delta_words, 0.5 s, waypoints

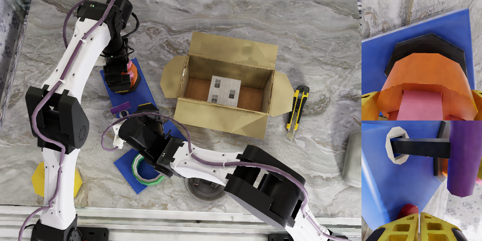R -116 863 354, -22 50 84, -10 -86 50, 0. L -186 840 456, 0 100 -2, -12 2 99, 80. Camera 935, -2 94 35, 100 2 0

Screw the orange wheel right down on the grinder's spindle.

R right 1 down 8 near 2 tipnear 1 ccw 1 tipright 2 L down 7 away 1 cw 17 close 40
